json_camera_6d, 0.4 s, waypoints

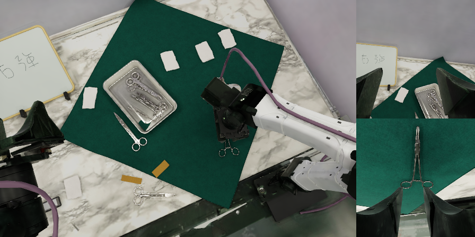R 154 57 728, 0 22 97, 99 -11 2, 34. L -287 -3 413, -33 -94 9, 93 -34 -16, 88. Camera 774, 0 -22 -97
{"right": {"position": [0.154, 0.057, 0.728], "rotation": [-0.116, -0.968, 0.221, 0.993, -0.113, 0.022], "gripper": 0.034}, "left": {"position": [-0.287, -0.003, 0.413], "rotation": [-0.184, -0.030, -0.982, 0.926, -0.342, -0.163], "gripper": 0.088}}

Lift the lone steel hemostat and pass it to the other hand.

{"right": {"position": [0.162, 0.073, 0.764], "rotation": [-0.118, -0.967, 0.227, 0.993, -0.117, 0.017], "gripper": 0.035}, "left": {"position": [-0.287, -0.003, 0.413], "rotation": [-0.184, -0.029, -0.983, 0.926, -0.341, -0.163], "gripper": 0.088}}
